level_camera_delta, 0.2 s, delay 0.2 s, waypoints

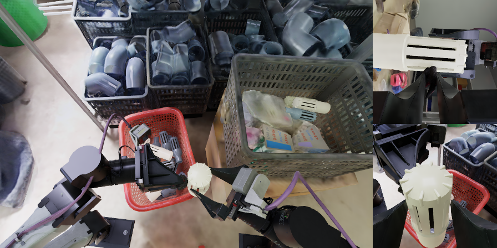R 46 441 85, -83 4 56, 56 0 83, 57. L -10 449 88, 99 5 15, 4 -100 5, 15. Camera 1082, 2 89 46, 100 -2 0

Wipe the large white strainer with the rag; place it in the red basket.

R498496491500494502459 L502506499504500496485
